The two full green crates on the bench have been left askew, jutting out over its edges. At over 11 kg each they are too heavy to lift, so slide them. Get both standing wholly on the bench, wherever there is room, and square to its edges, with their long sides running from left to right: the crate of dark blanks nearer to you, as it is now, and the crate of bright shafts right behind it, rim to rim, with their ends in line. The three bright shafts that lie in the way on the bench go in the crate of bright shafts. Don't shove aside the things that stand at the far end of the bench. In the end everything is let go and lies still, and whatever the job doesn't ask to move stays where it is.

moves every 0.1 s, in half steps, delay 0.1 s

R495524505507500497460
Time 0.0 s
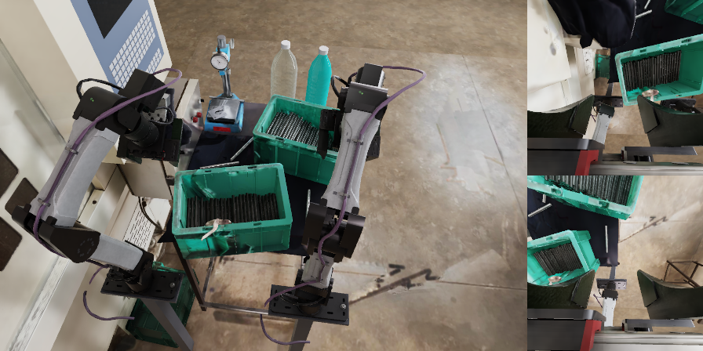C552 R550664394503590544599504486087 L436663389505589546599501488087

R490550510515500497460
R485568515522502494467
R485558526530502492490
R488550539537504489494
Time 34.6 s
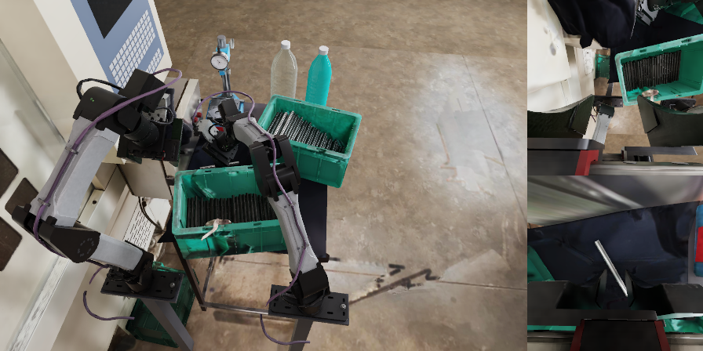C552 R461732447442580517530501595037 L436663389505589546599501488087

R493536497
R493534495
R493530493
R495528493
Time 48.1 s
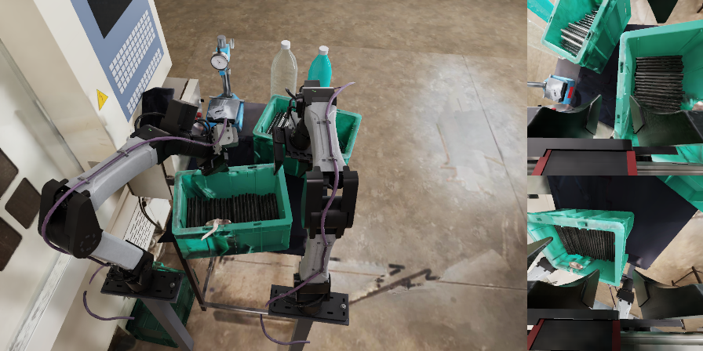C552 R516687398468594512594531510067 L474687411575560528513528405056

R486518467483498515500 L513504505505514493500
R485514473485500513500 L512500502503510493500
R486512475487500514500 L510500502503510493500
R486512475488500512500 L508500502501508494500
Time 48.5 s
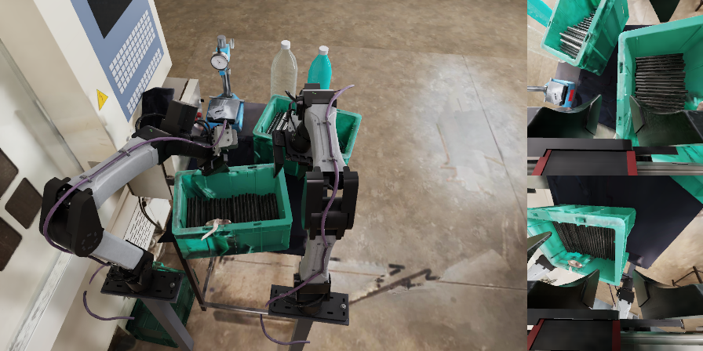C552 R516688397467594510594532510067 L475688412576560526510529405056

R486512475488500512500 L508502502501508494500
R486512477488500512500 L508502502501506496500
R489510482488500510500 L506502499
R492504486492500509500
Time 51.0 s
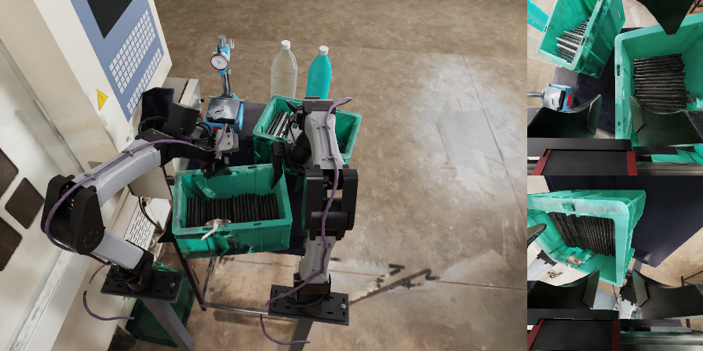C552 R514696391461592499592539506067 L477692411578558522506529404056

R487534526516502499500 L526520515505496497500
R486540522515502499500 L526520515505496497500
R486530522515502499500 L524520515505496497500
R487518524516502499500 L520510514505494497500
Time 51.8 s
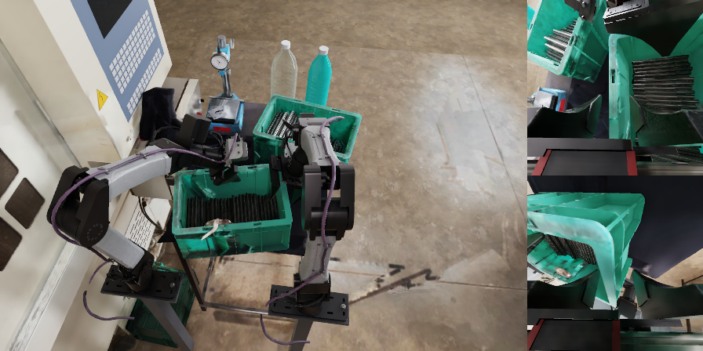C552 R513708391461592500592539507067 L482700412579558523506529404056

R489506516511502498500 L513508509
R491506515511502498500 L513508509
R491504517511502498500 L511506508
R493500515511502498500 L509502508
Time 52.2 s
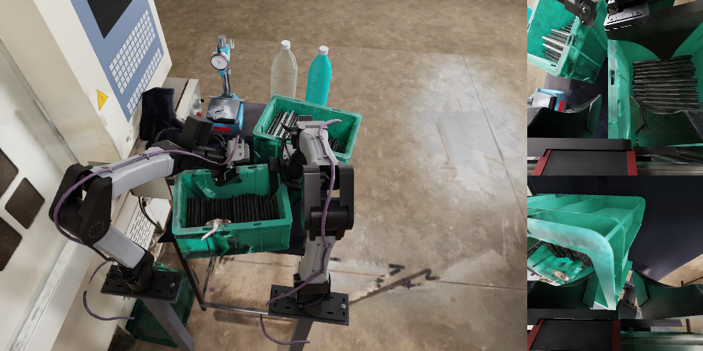C552 R512711392461592501592539507067 L483702412579558523506529404056

R493496515508502500500 L507498507
R493494513508502500500 L507498505
R494494511508502500500 L507498505
R494494511508502500460 L505500505500496500460
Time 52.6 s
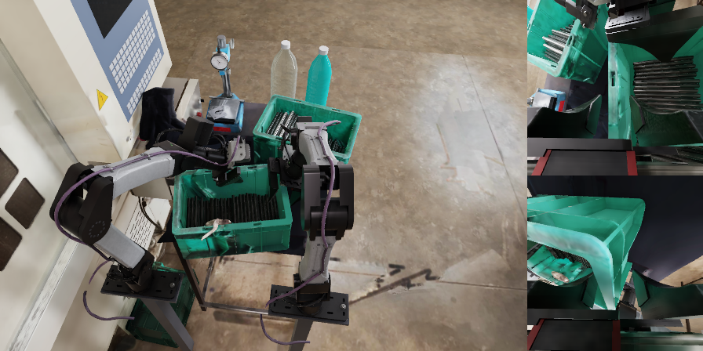C552 R512711392461592502592539508067 L484702412579557523507530405056

R494494511506502499460 L501500504500496500460
R494492509506502499460 L500500502500498500460
R498492508507502497471 L501496504504500501474
R503492507505504497476 L501496504504500501474
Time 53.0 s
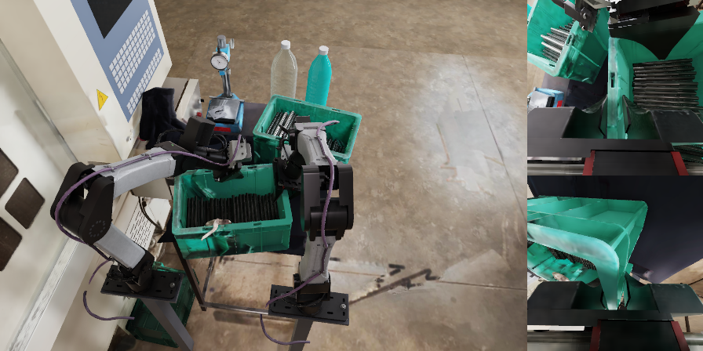C552 R511712393461592503592539509025 L484702412579557523508528404026

R501492506504504499476 L501496504504502501474
R499492506504504501477 L501496504
R499492504 L501496504
R497492504 L501496504
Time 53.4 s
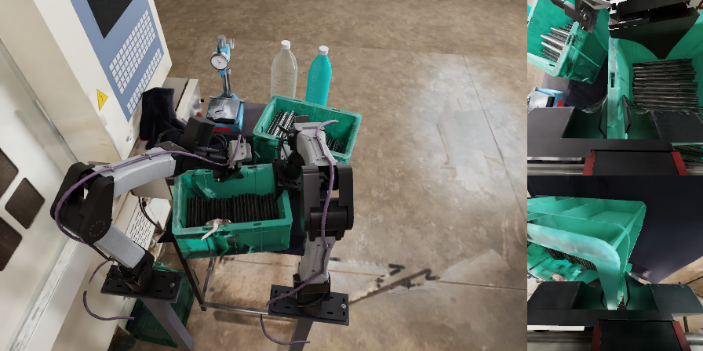C552 R511712393462593503592537509024 L484702412579557523508528404026

R498492502 L501496504
R498492502 L501498504
R498492502 L501498504
R498492502 L501496504
R498492502 L501496504
R497492504 L501496504
R505500497498500498490 L506478511509500496490
R512508492495498493490 L509460518514500490490
R517516487494496491490 L514444525519500487490
R521522484492494486490 L517430530523500484490
R524524482490494486490 L518424532526500483490
R524524482490494486490 L518426532526500483490
R524524482490494486490 L518426532526500483490
R519522483492494488490 L517434528521500484490
R517518487492496490490 L514442525519500485490
R517518487492496490490 L514442525519500485490
R516516489494496491490 L514448523517500487490
R514514490493496493490 L512454521516500489490
R514514490493496493490 L510456520514500489490
R512512492495496493490 L511460518514500490490
R509510494495496495490 L509466516512500492490
R509508494497498495490 L508470514510500492490
R507506495 L508474514509500494490
R507506495497498495490 L508474514509500494490
R507508495497498495490 L508474514509500494490
R507508495497498495490 L508474514509500494490
R507506495497498495490 L508472514509500494490
R507508495497498495490 L508474512509500494490
R507506495 L508474514509500494490
R507506495 L506474513509500494490
R507506495 L506474511509500494490
R507506495 L506474511509500494490
R505506495 L508476512507500493490
R505506495 L506476511507500493490
R505506495 L508476512507500493490
R505506495 L508476510509500496490
R505506495 L508476510509500496490
R505506495 L506476511507500495490
R505506495 L506478511507500495490
R505506495 L506478511507500495490
R521496496500498492490 L513466519514500492490
R537484499502498488490 L519456530518498489490
R549476501505498485490 L528458536521500488490
R558466503510498481490 L535458541523500486490
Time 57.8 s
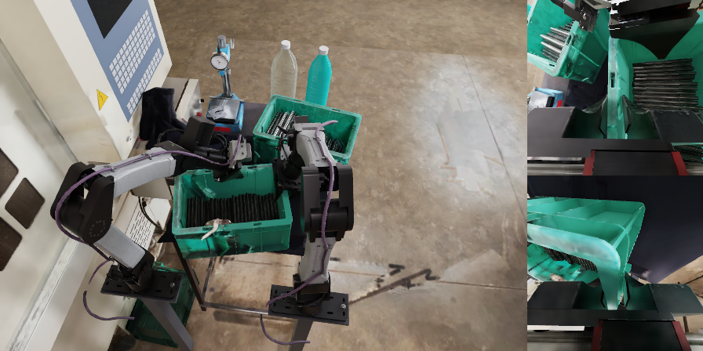C552 R511712393463593504593536509024 L484702412578557523508527404026

R570456505513498476490 L542456549525500485490
R580446507516496472490 L547456554528500483490
R592438508518496469490 L550454558530500479490
R602430510521496465490 L553454561533500478490
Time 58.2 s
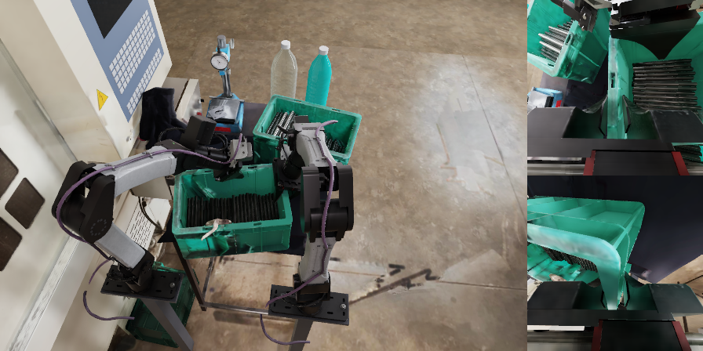C552 R511712393464593504593535509024 L485702412578558522508526404026

R602430510523496468490 L551452563535500478490
R600430509522496472490 L547452562534500480490
R606426512524496470490 L547454562534500480490
R606428512522496472490 L551452565536500481490
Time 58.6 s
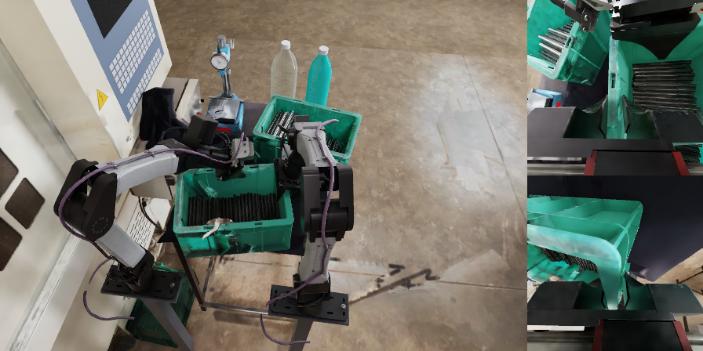C552 R513712393467594504594533508023 L486702413579558522508525404026

R610428513524498472490 L552454569536500481490
R617424516526498472490 L551456571536498482490
R619426517524500472490 L557456574538500483490
R618428521526498472490 L544454570538498483490
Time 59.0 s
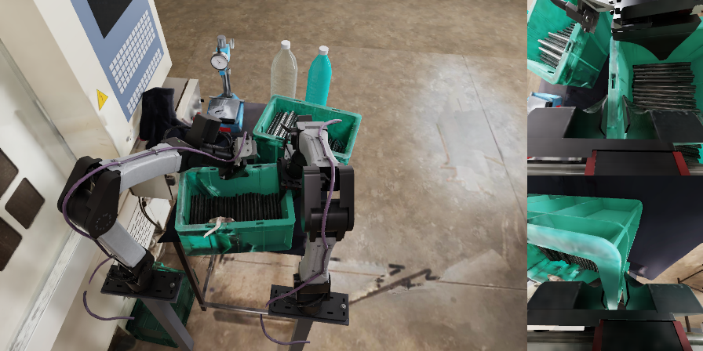C552 R514711393467594503594532506023 L488702413579557520507525403025

R618430521525498474490 L549454575540498483490
R624428524526500472490 L548456577540496485490
R622430523525500474490 L552456579540498485490
R625432526528500471490 L546458578540496485490
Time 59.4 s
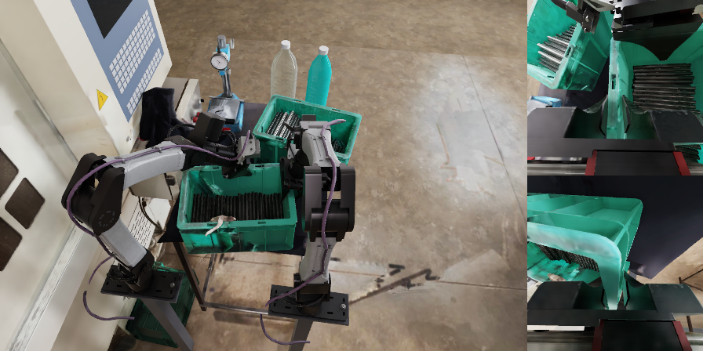C552 R516711393467594504594532504023 L491702414580558519505524403025

R621434525526500472490 L552458581542496484490
R629432527528502469490 L548460580542496484490
R627432527526502470490 L549460583541496486490
R627434529526502470490 L547462584541496486490
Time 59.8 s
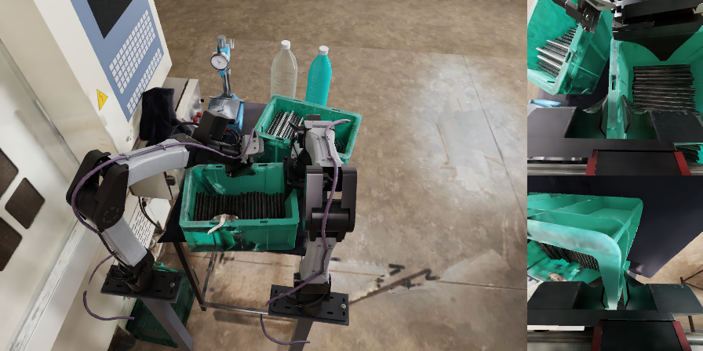C552 R519710393467594504594533502024 L494701415580557517503524403025

R628434531528502469490 L549466585539494487490
R628434531528502471490 L552466588541496488490
R634436532528504469490 L546464588543494486490
R630436533528504471490 L550466589543494486490
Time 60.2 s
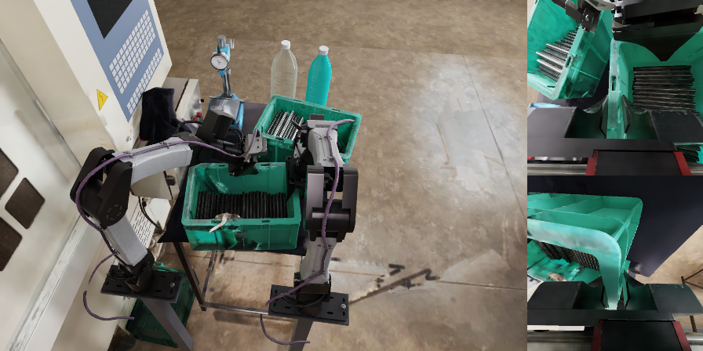C552 R520710393467594505595533501024 L496701415580558516502524403024

R640434535530506471490 L544462588546494484490
R626438532527502475490 L539462585544494484490
R626442534528504469477 L542464590545494486490
R628442535529504467476 L541464585543494486490
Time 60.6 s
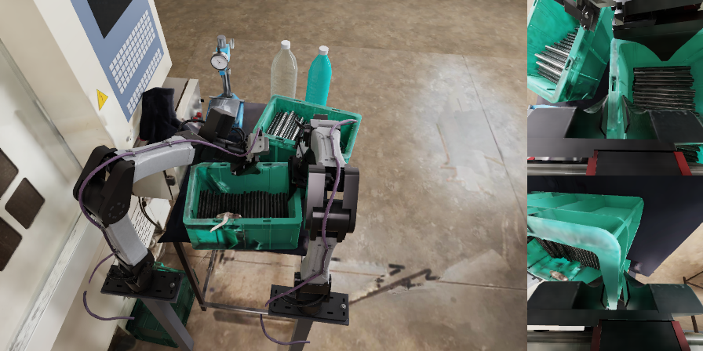C552 R521710393465594505594535500025 L497701415580558515501523403024

R629442537529506465476 L542464590545494486490
R637444539529508465490 L538464587543494486490
R627448539529504467490 L532462586545494486490
R625450538529506465490 L530462587545492486490
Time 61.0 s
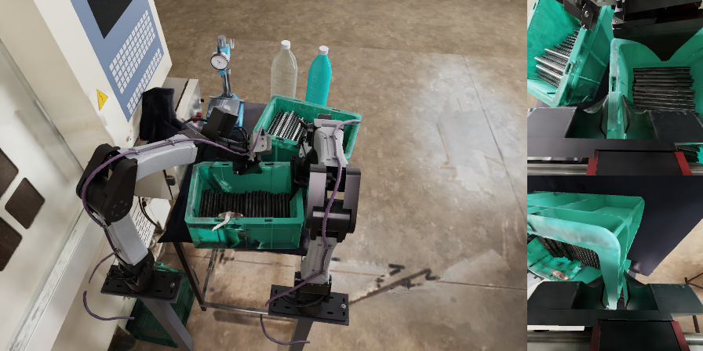C552 R522709393464593505593536499025 L499701416581558514500523403024

R500500500500500500490 L500500500500500500490
R500500500500500500490
R502500500 L498500502
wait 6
R524490501504500491490 L511486508507500495490
R545484500505502483490 L527474517512502490490
R561478502507502477490 L543474522515502487490
R577472501508502471490 L554472527518504483490
R592466499509502465490 L565470531520504479490
R608460498512502458490 L577468535521506476490
R610460499512502458490 L577466535523506476490
R612460499512502460490 L576466537525506476490
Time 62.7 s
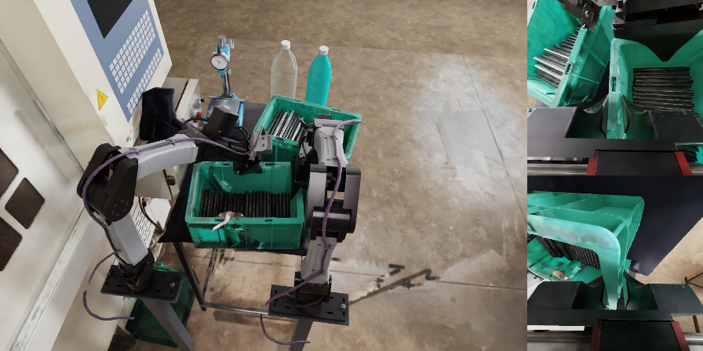C552 R522709393465593505594535499025 L499701416580558514500522403024

R616458500512502460490 L583464536527508477490
R622458501512504460490 L584466541527506477490
R624458502512504460490 L583466543527506477490
R629458505512504460490 L589466546527506477490
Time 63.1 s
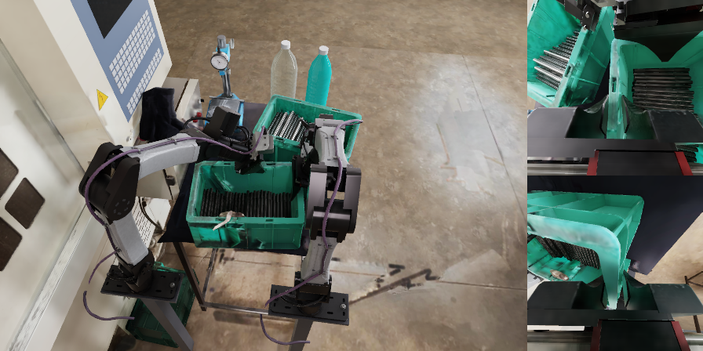C552 R523709392466594505594534498025 L501701416581558513500522402024

R637456506514504460490 L587468547527504479490
R637456506513504462490 L588466550531504477490
R635456508513504462490 L584468551531502477490
R640456511516504460490 L584470551531502477490
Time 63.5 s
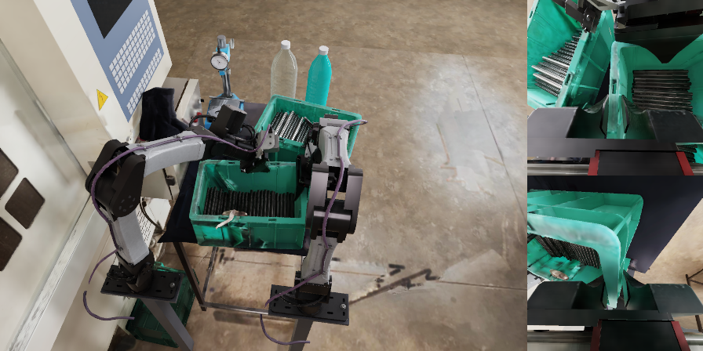C552 R526709392467594505594534496025 L504701416581558511498521402023

R640456511515504462490 L587472555530502479490
R640456513516504460490 L591472556533502478490
R648458514516506458490 L583470557530500479490
R640462515516504460490 L575468555535500476490
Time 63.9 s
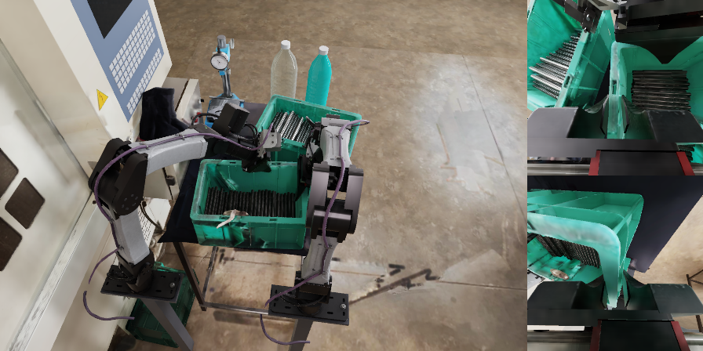C552 R527708392465594504594535495025 L506701416581558509497520402023

R637464516517504456490 L579470556535500476490
R643462517517504456490 L582472559535500478490
R641466517517504456490 L584472559535500478490
R641470519517504454490 L576470559533500478490
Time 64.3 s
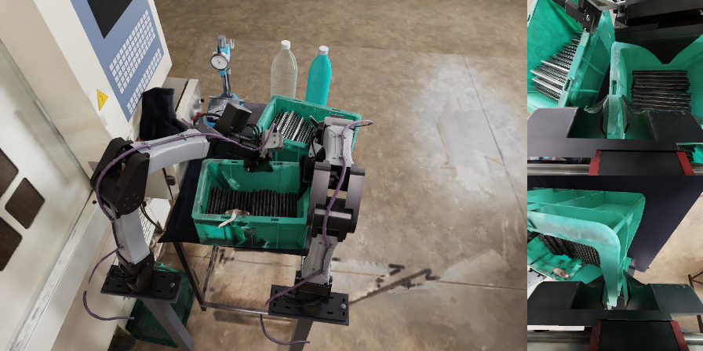C552 R528708392464593504593536494025 L507701416581558509496520402023

R637470518517504454490 L570472560535500478490
R641470521519502455490 L568474560535500478490
R643470521519504455490 L572474561535500478490
R643470521519502455490 L576474561537500479490
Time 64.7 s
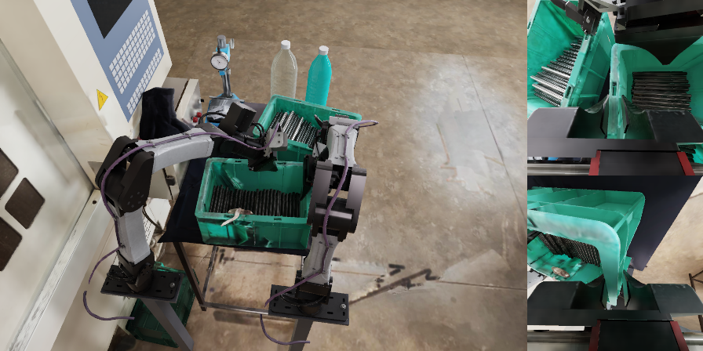C552 R530708392464593504593536493025 L510700417582557508495520402023

R643472521519502455490 L570474560534500480490
R643472521519502455490 L567474562534500480490
R642472523519502455490 L577480564534500480490
R642476523519502455490 L574478561534500480490
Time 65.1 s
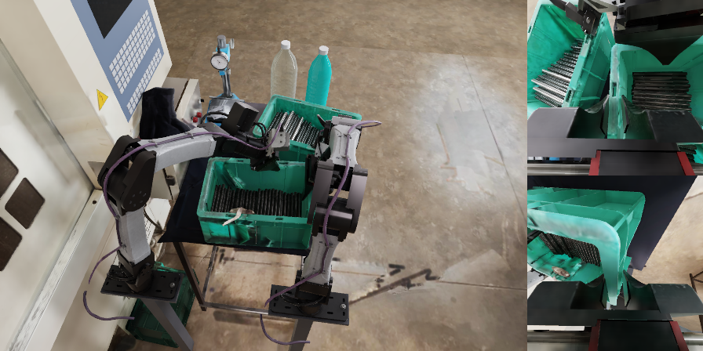C552 R532708392464593505593536492026 L512700417582557506493521402023

R642476523519502455490 L569480564534498480490
R640478523519502455490 L567480562536498481490
R644478524519504455490 L571480563536498481490
R640478525519502453490 L563480563536496481490
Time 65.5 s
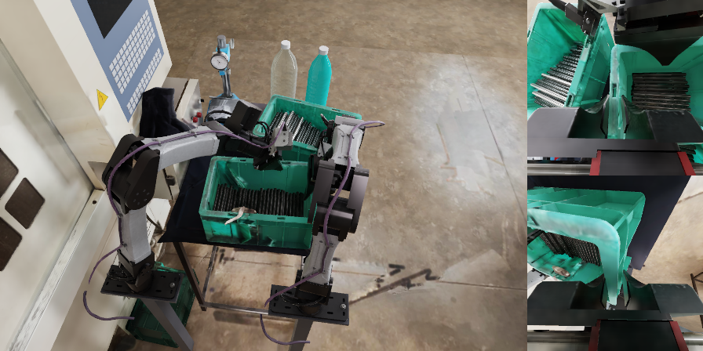C552 R533707392464593506593537491026 L514700417582557505492520402022

R634478524517502452490 L551480563534496482490
R617484529519500457490 L535502552524494490490
R603490534520498461490 L518514542517492495490
R595496537519498465490 L503524535510492500490
R595498537519498465490 L501522535510492500490
R588502539519498467490 L493528525506492503490
R584506541518498469490 L484534519503492507490
R578510541518498471490 L479538516500490508490
R574514541517498473490 L473542511498490512490
R571518542517498473490 L470544508495490513490
R567522543517498475490 L464548505493490515490
R565526545519498475490 L461552503491490517490
R560530546519498477490 L457556500488490518490
R558532548519498477490 L459558500488490518490
R558532548519498477490 L459558500488490518490
R560532548519498477490 L461560501488490518490
R560532548519498477490 L463562501488490518490
R560532548519498477490 L467564500488490518490
R500500500500500500490 L500500500500500500490
hold
R500500502
R501502504
R501502504
R501502504
R501502504
R501502504
R501502504
R501502504
R501502504
R501502504
R501502504
R501502504
R501502504
R501502504
R501502504
R524492505503500493490 L511496514507498497490
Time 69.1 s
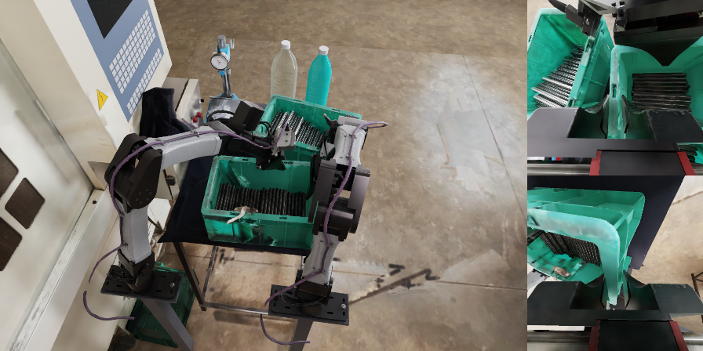C552 R535707392464593506593536490026 L516700417583556505491521403022

R544486504505502485490 L523490527514498492490
R558478503507504477490 L536494535516496491490
R577472505510506471490 L547498544520496490490
R593464504511506463490 L557502554523496486490
R610456501512508458490 L566504562527494485490
R611456503512508458490 L565502563530494483490
R613456504512508458490 L565500563530494481490
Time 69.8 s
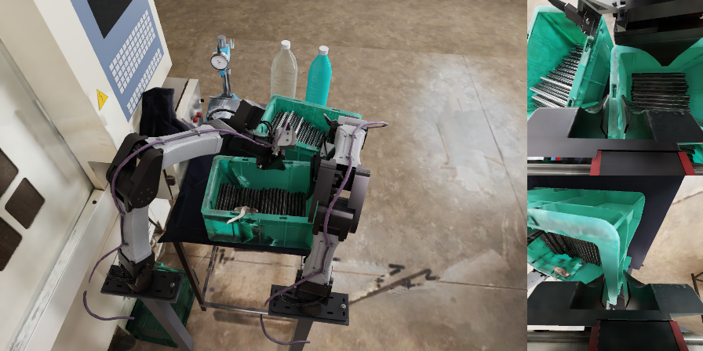C552 R535707392464593506593536490026 L516700417582557504491519402022

R617454504512508458490 L567500566532496482490
R621454507514508460490 L577502568532496482490
R628454511514510460490 L582504569532496482490
R638452512514512458490 L582502573534494482490
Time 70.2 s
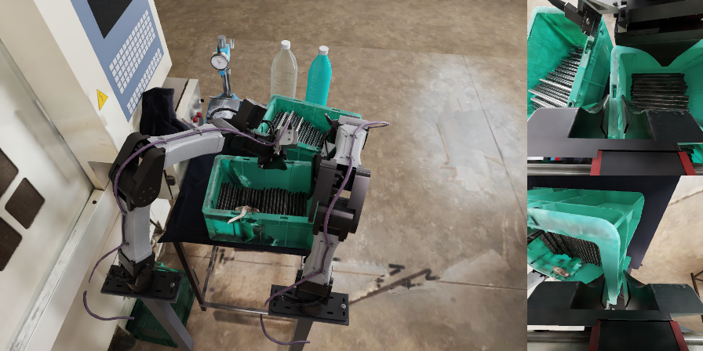C552 R535707392465593506593535490026 L517700417582558502490518402022

R640450515514510460490 L583502575536494481490
R639452517514510460490 L585504577536494481490
R635454516514510460490 L565504574536492482490
R635454518513508462490 L569502576536492482490
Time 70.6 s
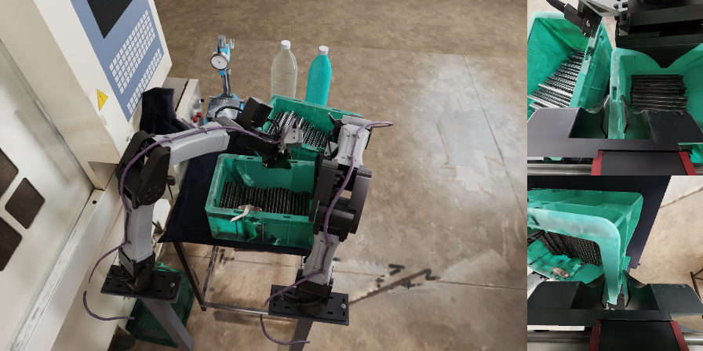C552 R538707392467594507593534488025 L521700418582557501489517402021

R641456517513510462490 L563502573538492481490
R639456521513508466490 L569502574538492481490
R649458519513510462490 L561498575538492481490
R635462520512508468490 L555496574538492481490
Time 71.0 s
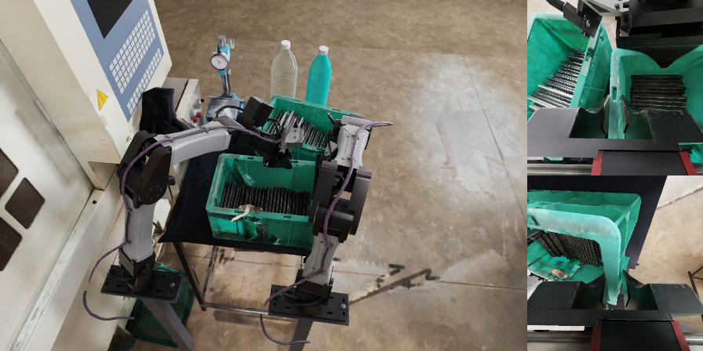C552 R538707392469595509594531488025 L521700418582557500488517402021

R650454523512510468490 L549494575538492481490
R635460520507506473490 L545490574538492481490
R645460520513510466490 L537488572538492481490
R640462523510508471490 L545488574538492481490
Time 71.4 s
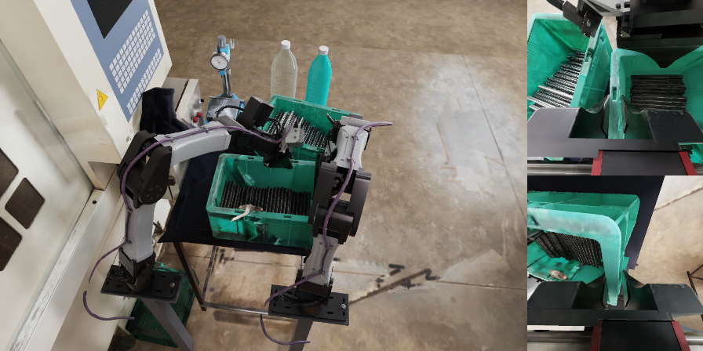C552 R539707392469595508594532488025 L521700418582557500488517402021

R649466521515512462490 L544488570538494483490
R638468523515508466490 L538484568538494483490
R649470521516512460490 L534482568536492482490
R638474525515508464490 L530480567536492482490
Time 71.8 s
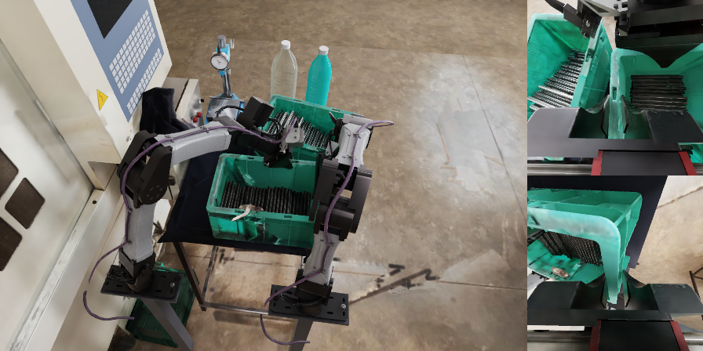C552 R539707392466594507593534488026 L521700418582557500488517402021

R646478522516512458490 L526478566538492483490
R644476526515510462490 L531480569538494483490
R650480525516512458490 L529478569536494482490
R644482526516510460490 L526476568538494483490
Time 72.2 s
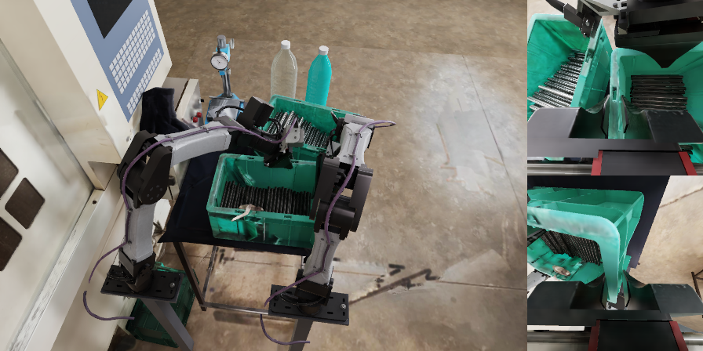C552 R538706392464593506592536488026 L521700418582557500488517402021

R642486525517510456490 L524476568538494483490
R641490527515512454490 L522474567538494483490
R641490527515512454490 L524474568536494482490
R641492527515512454490 L522474567538494483490
R641492527515512454490 L522474567536494482490
R627498529514510460490 L508486554529494489490
R616504531513508464490 L495494546522494494490
R608508531513506466490 L485500538515494497490
R608512531513506466490 L483500537515494497490
R600516531512506470490 L476504532510492500490
R596520533512506472490 L470508527508492502490
R590524532512504472490 L467512522506492503490
R585528533511504474490 L466516518503492505490
R581532534511504476490 L464520516501492506490
R577536533510504478490 L463524513498492510490
R573538534510502478490 L462530509496492511490
R571542534510502480490 L462532507494492511490
R571542534510502480490 L462532507494492511490
R571542534510502480490 L464534507494492511490
R573540534510502480490 L468536508494492511490
R573540534510502480490 L470538508494492511490
R500500500500500500490 L500500500500500500490
hold
R502500500
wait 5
R524492505504502491490 L511496516507498497490
R545486511507504483490 L525490531514496492490
R559478511510506478490 L537496540518496491490
R575470512514508470490 L549502550523496488490
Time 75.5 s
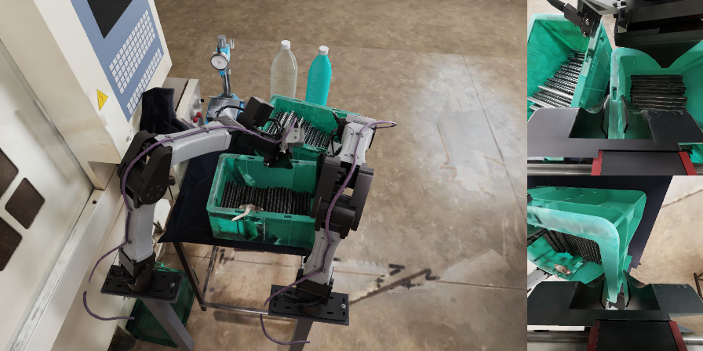C552 R538706392463593506592538488026 L521700418582557500488517402021

R591462514515510464490 L560506558527494485490
R607456515518512459490 L568508570532492482490
R609454517518512459490 L568506572534492482490
R613454518518512459490 L570506572534492482490
